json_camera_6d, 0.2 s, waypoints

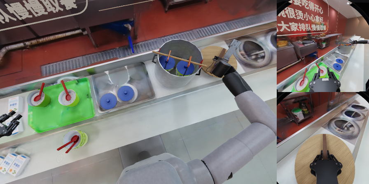R 563 -230 901, 45 -40 80, 82 53 -20, 18. L -501 97 527, 44 -72 53, 89 42 -16, 30. Camera 845, 0 -34 -94
{"right": {"position": [0.563, -0.230, 0.901], "rotation": [0.343, -0.745, -0.572, 0.823, 0.532, -0.200], "gripper": 0.018}, "left": {"position": [-0.501, 0.097, 0.527], "rotation": [0.113, -0.544, -0.831, 0.892, 0.424, -0.156], "gripper": 0.030}}

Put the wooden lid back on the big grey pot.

{"right": {"position": [0.538, -0.248, 0.814], "rotation": [0.354, -0.744, -0.567, 0.837, 0.523, -0.165], "gripper": 0.000}, "left": {"position": [-0.501, 0.097, 0.527], "rotation": [0.112, -0.545, -0.831, 0.892, 0.424, -0.157], "gripper": 0.030}}
